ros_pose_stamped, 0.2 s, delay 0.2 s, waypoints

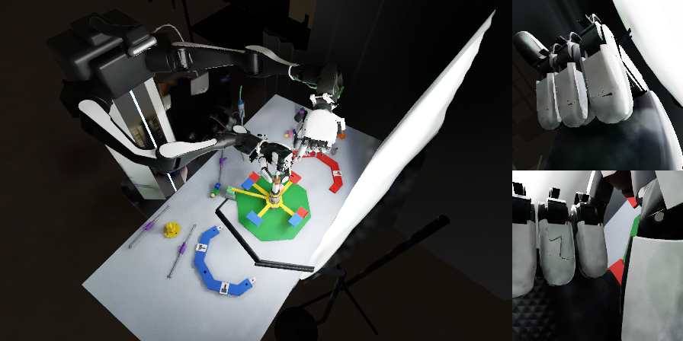R 524 116 213, 62 -71 -35, -75 -66 1, 23, tips 39 92 67, 40 44 72, 23 74 8, 39 72 -5, 53 72 -17. L 551 168 347, -48 -56 -67, 66 -74 15, 34, tips 30 -103 72, 31 -43 75, 20 -74 9, 32 -73 -5, 47 -73 -20. Camera 792 -290 1024, -36 40 -84, 74 67 0
right_pose: {position: {x: 0.5237, y: 0.1160, z: 0.2131}, orientation: {x: 0.748, y: -0.337, z: 0.520, w: 0.238}}
right_gripper: {position: 0.0227}
right_thumb: {thumb_x: 0.0393, thumb_y: 0.0919, thumb_z: 0.0667}
right_index: {index_x: 0.0399, index_y: 0.0441, index_z: 0.0720}
right_middle: {middle_x: 0.0233, middle_y: 0.0737, middle_z: 0.0081}
right_ring: {ring_x: 0.0387, ring_y: 0.0719, ring_z: -0.0049}
right_little: {little_x: 0.0526, little_y: 0.0723, little_z: -0.0168}
left_pose: {position: {x: 0.5515, y: 0.1680, z: 0.3466}, orientation: {x: 0.866, y: 0.296, z: -0.348, w: 0.205}}
left_gripper: {position: 0.0336}
left_thumb: {thumb_x: 0.0299, thumb_y: -0.1026, thumb_z: 0.0722}
left_index: {index_x: 0.0308, index_y: -0.0430, index_z: 0.0747}
left_middle: {middle_x: 0.0195, middle_y: -0.0738, middle_z: 0.0089}
left_ring: {ring_x: 0.0322, ring_y: -0.0729, ring_z: -0.0046}
left_little: {little_x: 0.0473, little_y: -0.0727, little_z: -0.0199}

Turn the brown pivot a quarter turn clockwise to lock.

right_pose: {position: {x: 0.5231, y: 0.1168, z: 0.2132}, orientation: {x: 0.751, y: -0.333, z: 0.521, w: 0.234}}
right_gripper: {position: 0.0396}
right_thumb: {thumb_x: 0.0392, thumb_y: 0.0945, thumb_z: 0.0673}
right_index: {index_x: 0.0399, index_y: 0.0419, index_z: 0.0726}
left_pose: {position: {x: 0.5517, y: 0.1708, z: 0.3454}, orientation: {x: 0.864, y: 0.296, z: -0.351, w: 0.204}}
left_gripper: {position: 0.0391}
left_thumb: {thumb_x: 0.0299, thumb_y: -0.1022, thumb_z: 0.0721}
left_index: {index_x: 0.0308, index_y: -0.0434, index_z: 0.0746}
left_ring: {ring_x: 0.0321, ring_y: -0.0729, ring_z: -0.0047}
